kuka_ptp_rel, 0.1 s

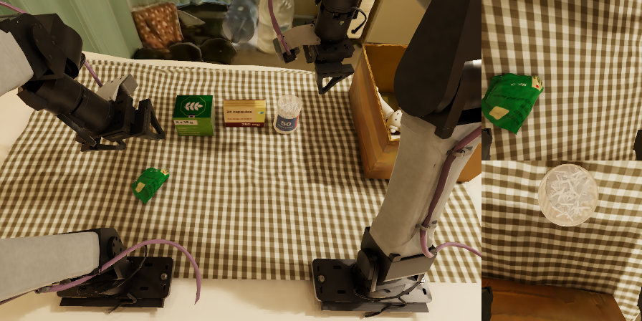R joints 11 115 110 -83 0 -87, 382 -154 181, 4 1 -100, 99 14 4, 89. L joints 9 71 54 -65 23 6, 226 200 149, 19 -36 -91, 0 -93 36, 89. Camera -70 -3 548, 53 2 -85, 2 -100 -1

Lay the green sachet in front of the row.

R: PTP_REL {A1 -0.13, A2 -0.23, A3 -0.14, A4 0.06, A5 -0.04, A6 0.12}
R: GRIP(89.6)
L: PTP_REL {A1 2.11, A2 -2.90, A3 -3.80, A4 1.52, A5 -0.39, A6 7.40}
L: GRIP(89.4)
